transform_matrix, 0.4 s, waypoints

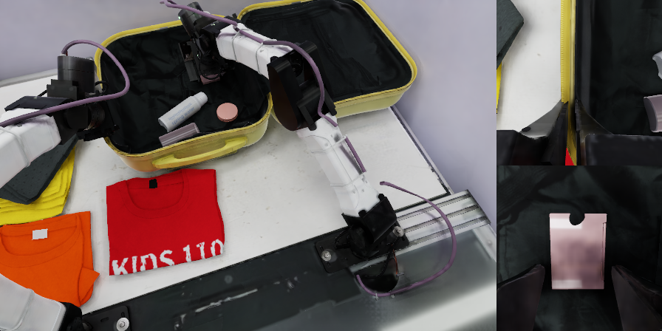R 576 -109 40, 62 1 -78, 3 -100 1, 67. L 402 172 118, 66 1 -75, 1 -100 -1, 9. Camera -117 -8 719, 47 -15 -87, -31 -95 -1
right matrix: 0.783 0.026 0.622 0.576 0.028 -1.000 0.007 -0.109 0.622 0.012 -0.783 0.040; gripper: 0.067
left matrix: 0.751 0.011 0.660 0.402 0.004 -1.000 0.013 0.172 0.660 -0.007 -0.751 0.118; gripper: 0.009

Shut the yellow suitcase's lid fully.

right matrix: 0.780 0.025 0.626 0.566 0.022 -1.000 0.012 -0.109 0.626 0.004 -0.780 0.068; gripper: 0.068
left gripper: 0.000
